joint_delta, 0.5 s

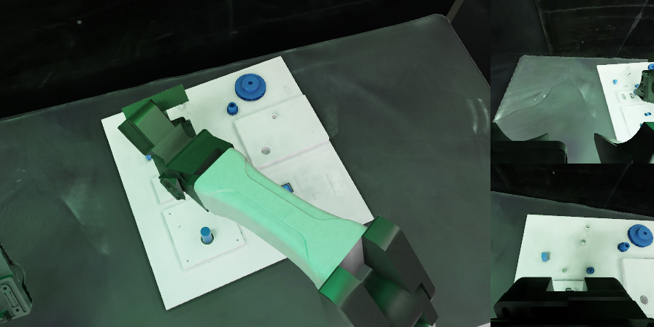R joints 30 132 113 -37 17 18, 489 -6 55, 60 1 -80, 10 -99 6, 9. L joints 1 72 72 -41 0 0, 340 254 222, 76 1 -66, 1 -100 0, 73. Camera 157 -8 767, 40 -13 -91, -31 -95 0

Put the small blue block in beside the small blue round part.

R507500483503507509491
